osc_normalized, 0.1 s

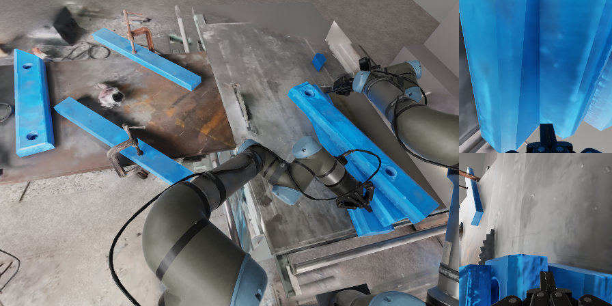R 801 -606 82, 34 76 -56, 11 -62 -78, 0. L 278 -521 84, -49 -71 -50, 12 -62 78, 0. Camera 94 30 799, 52 -18 -84, -19 -98 9

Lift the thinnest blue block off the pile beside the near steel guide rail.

[0.000, 0.000, 0.000, 0.004, 0.000, 0.000, 1.00, 0.002, 0.003, 0.001, 0.000, 0.000, 0.000, 1.00]
